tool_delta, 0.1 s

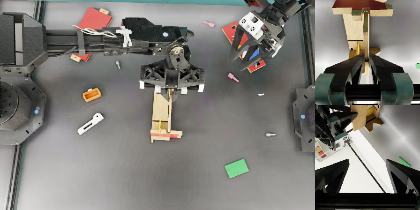R 190 633 275, -65 50 -57, 60 80 1, 60. L 26 701 204, -1 97 -25, 100 -1 -6, 6. Camera 812, -1 97 25, 100 1 0

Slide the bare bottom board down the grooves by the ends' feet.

R500500500500500500501 L500500507501500500494
